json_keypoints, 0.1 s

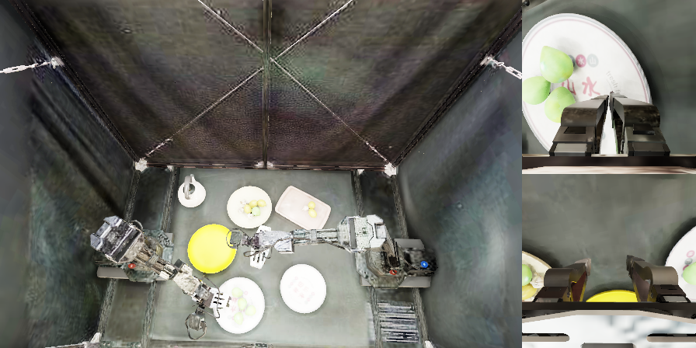R 17 12 86, 3 7 -100, -98 21 -2, 48. L -172 143 17, -21 -41 -89, 17 88 -45, 0. Camera -233 1 1252, 45 1 -89, 3 -100 0
{"right": {"points": [13.0, 3.7, 205.7, 50.3, 5.2, 86.6, -16.6, 19.8, 85.5]}, "left": {"points": [-146.8, 191.9, 123.8, -170.5, 151.5, 12.9, -173.9, 133.9, 21.8]}}

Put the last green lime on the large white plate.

{"right": {"points": [39.6, 5.6, 206.1, 77.3, -0.2, 87.2, 10.3, 18.1, 85.4]}, "left": {"points": [-144.6, 195.3, 118.5, -166.8, 157.6, 6.3, -170.3, 139.8, 14.8]}}
